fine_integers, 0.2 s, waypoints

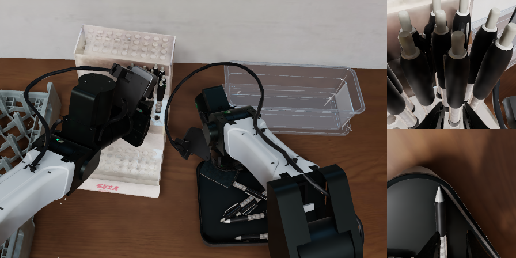R 429 -170 49, 19 -17 -97, 84 -49 25, 20. L 492 1 197, 72 -52 -45, -58 -81 1, 15. Camera 2 -7 879, 53 -10 -84, -4 -100 9
42885,-16986,4948,25159,14353,1234,2009,49168,68,19730,23095,-7384,14235,1526

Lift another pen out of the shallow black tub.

42225,-17190,2274,25327,14554,383,2002,47447,1207,20400,23095,-7384,14235,1424
